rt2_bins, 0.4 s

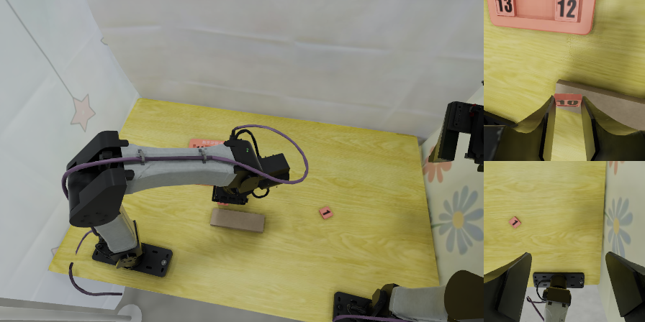R 276 -345 302, 46 2 -89, 1 -100 -2, 87. L 188 108 79, 35 31 -88, 20 -95 -25, 28. Camera -86 -3 781, 48 11 -87, 23 -97 0

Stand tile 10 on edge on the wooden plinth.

0 128 128 128 128 128 128 0 112 127 129 135 70 120 204
